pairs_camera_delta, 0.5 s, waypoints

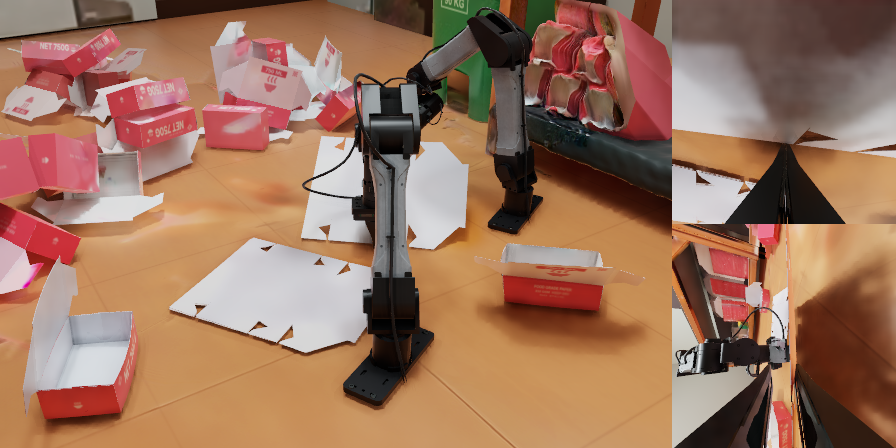R 124 -185 1575, -63 62 -47, 7 64 76, 26. L 83 37 1433, -1 92 40, 100 1 0, 0. Camera 736, -1 -88 -48

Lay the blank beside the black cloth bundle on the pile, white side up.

R: position x=+4 y=+4 z=+23 rotation rx=+3.9 ry=+0.8 rz=+0.1 grip=-1 | L: position x=+1 y=+1 z=+22 rotation rx=+4.4 ry=+0.2 rz=-0.5
